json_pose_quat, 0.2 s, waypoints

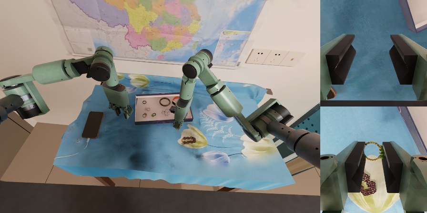R 490 -91 55, 0 -1 -100, 89 -46 0, 17. L 526 187 73, 0 0 -100, -34 -94 0, 37. Base. Head 0 52. Camera 106 0 690, 61 1 -79, 4 -100 2
{"right": {"position": [0.490, -0.091, 0.055], "rotation": [0.002, 0.853, 0.521, -0.004], "gripper": 0.017}, "left": {"position": [0.526, 0.187, 0.073], "rotation": [0.001, 0.985, -0.173, 0.001], "gripper": 0.037}, "base": [0.000, 0.000, 0.000], "head": [0.000, 0.907]}

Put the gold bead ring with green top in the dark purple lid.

{"right": {"position": [0.543, -0.082, 0.059], "rotation": [0.003, 0.818, 0.576, 0.001], "gripper": 0.003}, "left": {"rotation": [0.002, 0.985, -0.173, 0.002], "gripper": 0.038}, "head": [0.000, 0.906]}
